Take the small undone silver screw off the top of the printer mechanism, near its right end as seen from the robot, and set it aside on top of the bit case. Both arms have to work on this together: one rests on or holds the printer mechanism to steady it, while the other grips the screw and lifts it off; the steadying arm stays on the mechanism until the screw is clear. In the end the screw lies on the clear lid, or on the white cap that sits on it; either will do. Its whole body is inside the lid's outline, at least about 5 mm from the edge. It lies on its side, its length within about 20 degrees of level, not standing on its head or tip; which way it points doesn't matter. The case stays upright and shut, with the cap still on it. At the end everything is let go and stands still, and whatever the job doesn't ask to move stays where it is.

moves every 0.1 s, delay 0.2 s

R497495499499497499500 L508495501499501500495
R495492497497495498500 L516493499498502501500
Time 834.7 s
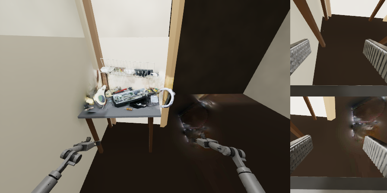C530 R610689387501567574600498500082e612636252 L389693382499569572600499502082e389635249 E500530

R490482497494491496492 L532483502498505501490
R485475496492488494492 L544476503497507501493e490497517
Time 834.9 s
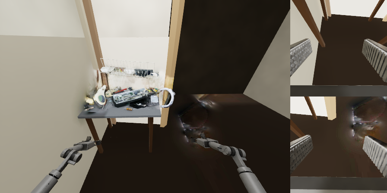C530 R609686385499570572600496506081e615635253 L394690383501570571600500500076e390635251 E500530

R484469497492486493487 L551471505496508501487e488495525
R483468497492485493494 L550470504496508502493
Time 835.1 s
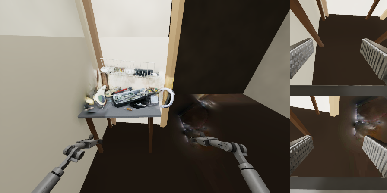C530 R606682385496573568599492513074e618634257 L402685384504571570600499496069e388635254 E500530

R483467498492484493492 L553467506497508501488
R483467497491484493494 L554468506497508501493e505493538
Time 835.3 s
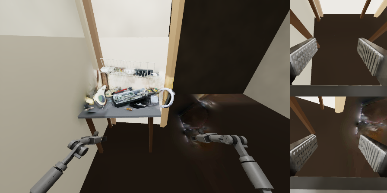C530 R601674383492579561595488529067e624631265 L415677385507574567599501488060e389634261 E500530

R483467498492485493490 L554467507497508501488e503489543
R483467498492485493494 L551468507497508502493
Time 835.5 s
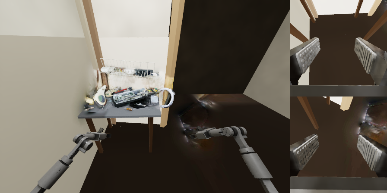C530 R597667382489583554590485541061e628627274 L427670386511576564598500482053e390632270 E500530

R482468497491485493491 L553467507497508502487
R482467498492484493494 L554467506497508501493e518482547
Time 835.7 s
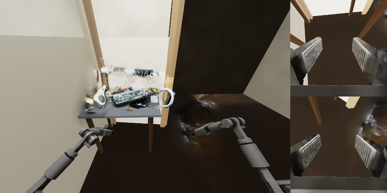C530 R594662382488586549585484550056e629624282 L435665387513577562597501478046e392630276 E500530

R482467498492484493490e505467548 L554466507497508501487e516477548
R483467498491485493495e500465547 L550467508497508502493
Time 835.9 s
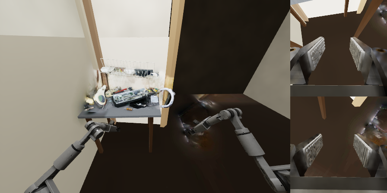C530 R590656381487590542577483561050e631618292 L448657388518579559596500471038e396627286 E500530

R483467497491485492491 L553466508497508501487
R482467497492485493495 L554466507497508501493
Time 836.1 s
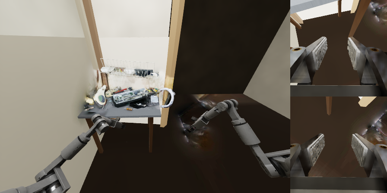C530 R586649380488593533568483571045e631611301 L457650390520580556594501466029e401622295 E500530

R482467498492485493490 L553466507497508502488e526462543
R482467497491485493495 L553467507496508502493e524457542
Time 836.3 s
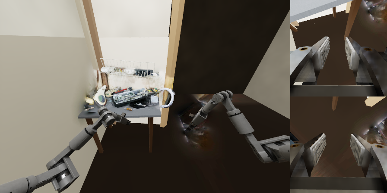C530 R582641379490597524556485582039e627602312 L472641391524582552591500458021e409613306 E500530

R481466497491485493490 L550466509497507502489
R481467497491485493494 L552465507497507501494
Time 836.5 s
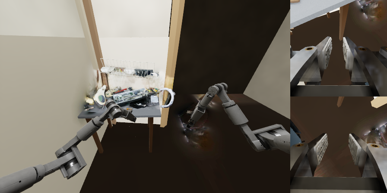C530 R579636378492598518547487587034e624596318 L480636392525584549589501454014e413607312 E500530

R483472497492487494492 L546471505497507501494
R485476497494489495500 L539475505498505501500e520460521
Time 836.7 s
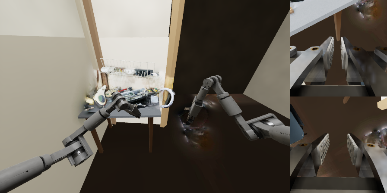C530 R575627377497599510534492594027e618586326 L494627394527585545585500448005e422596319 E500530

R490484497496493497500 L526485503499503501495e509468516
R494490498497496498500 L513490503500502502500
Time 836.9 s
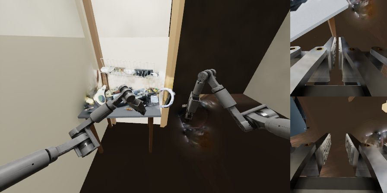C530 R573623377500600507527494596025e616582329 L501624394529586542583498445001e425590322 E500530

R497496499 L505497501
hold
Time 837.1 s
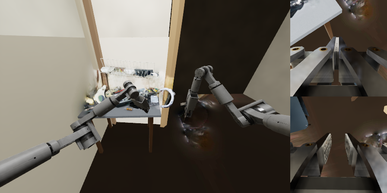C530 R571621377501600505523495597024e613579331 L503621396529586542583500444000e427585325 E500530

L499504500
L499504500
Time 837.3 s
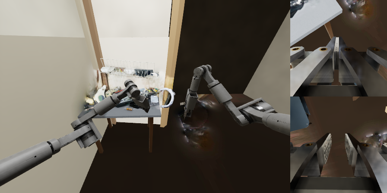C530 R571621377501600504523496597024e613578331 L504620396529586542583500444000e427585325 E500530

L499503499
L499502499
hold
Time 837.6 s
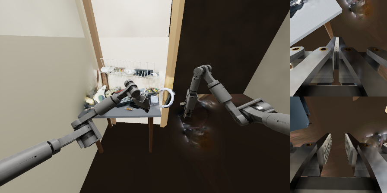C530 R571621376501600504523496597024e613578331 L504621395529586542583500444000e428585325 E500530

hold
B505500503
B510500505
B515500508
B518500508
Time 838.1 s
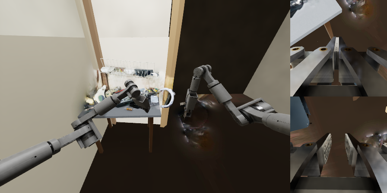C530 R571621376501600504523496597024e613578331 L504621395529586542583500444000e427585325 E500530

B518500509
B518500509
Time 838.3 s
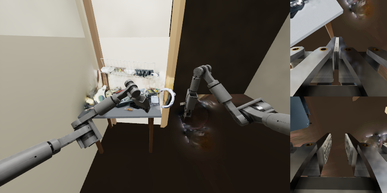C530 R571621376501600504523496597024e613578331 L504621395529586542583500444000e428585325 E500530

B518500509
B518500509
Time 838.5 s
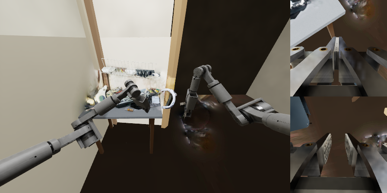C530 R571621376501600504523496597024e613578331 L504621395529586542583500444000e428585325 E500530

B518500509
B518500509
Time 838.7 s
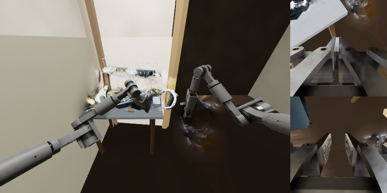C530 R571621376501600504523496597024e613578331 L504621395529586542583500444000e428585325 E500530

B518500509
B518500509
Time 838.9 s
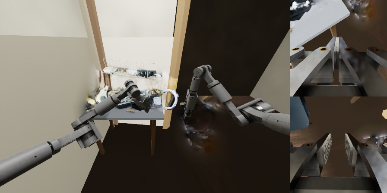C530 R571621376501600504523496597024e613578331 L504621395529586542583500444000e428585325 E500530

B518501509
B518501509
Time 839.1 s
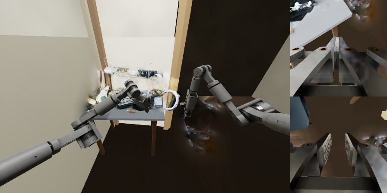C530 R571621376501600504523496597024e613578331 L504621395529586542583500444000e428585325 E500530

B518501509
B518501509
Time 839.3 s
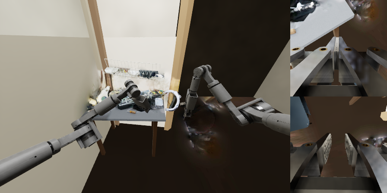C530 R571621376501600504523496597024e613578331 L504621395529586542583500444000e428585325 E500530

B518501509
B518501509
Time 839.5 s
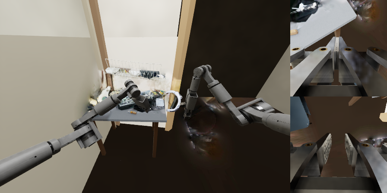C530 R571621376501600504523496597024e613578331 L504621395529586542583500444000e428585325 E500530

B518501509
B518501509
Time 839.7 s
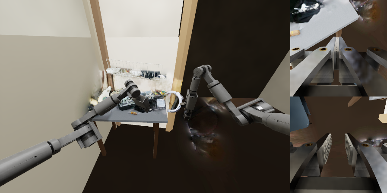C530 R571621376501600504523496597024e613578331 L504621395529586542583500444000e428585325 E500530

B518501509
B518501509
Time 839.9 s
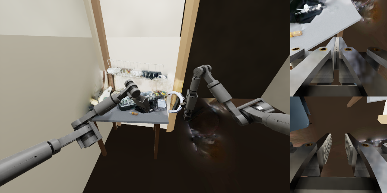C530 R571621376501600504523496597024e613578331 L504621395529586542583500444000e428585325 E500530

B518500509
B518500509
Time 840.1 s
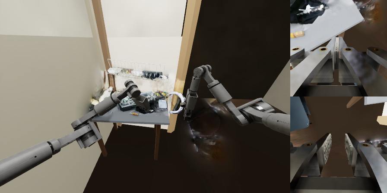C530 R571621376501600504523496597024e613578331 L504621395529586542583500444000e428585325 E500530

B518500509
B518501509
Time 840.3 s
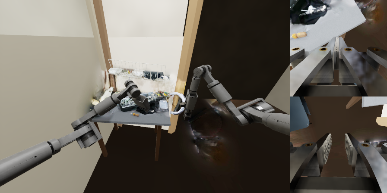C530 R571621376501600504523496597024e613578331 L504621395529586542583500444000e428585325 E500530

B518501509
B518501508
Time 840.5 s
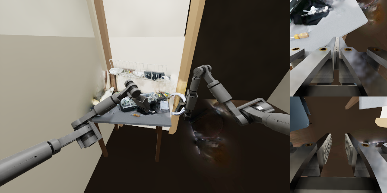C530 R571621376501600504523496597024e613578331 L504621395529586542583500444000e428585325 E500530

B518501509
B518501509
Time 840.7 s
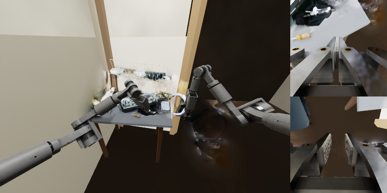C530 R571621376501600504523496597024e613578331 L504621395529586542583500444000e428585325 E500530

B518501509
B518501509
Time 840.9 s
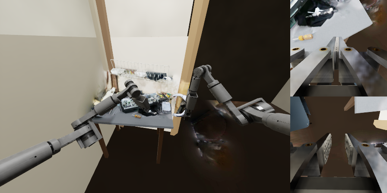C530 R571621376501600504523496597024e613578331 L504621395529586542583500444000e428585325 E500530

B518501509
B518501509
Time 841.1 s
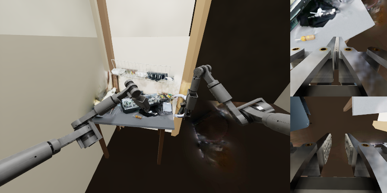C530 R571621376501600504523496597024e613578331 L504621395529586542583500444000e428585325 E500530

B518501509
B518501509
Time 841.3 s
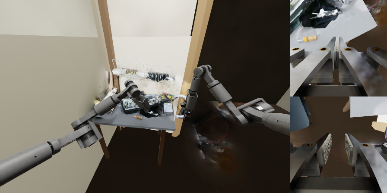C530 R571621376501600504523496597024e613578331 L504621395529586542583500444000e428585325 E500530

B518501509
B518501509
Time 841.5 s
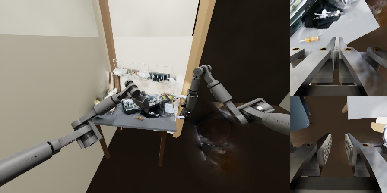C530 R571621376501600504523496597024e613578331 L504621395529586542583500444000e428585325 E500530

B519501509
B519501509
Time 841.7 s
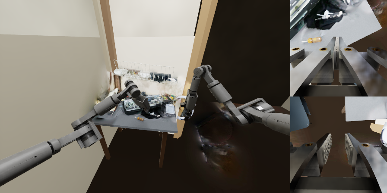C530 R571621376501600504523496597024e613578331 L504621395529586542583500444000e428585325 E500530

B519501509
B518501509
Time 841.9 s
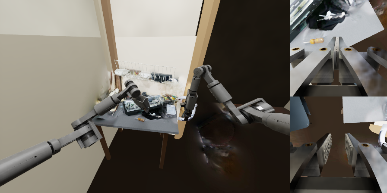C530 R571621376501600504523496597024e613578331 L504621395529586542583500444000e428585325 E500530

B518500509
B518500509
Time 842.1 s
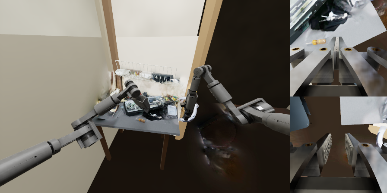C530 R571621376501600504523496597024e613578331 L504621395529586542583500444000e428585325 E500530

B518500509
B518501509
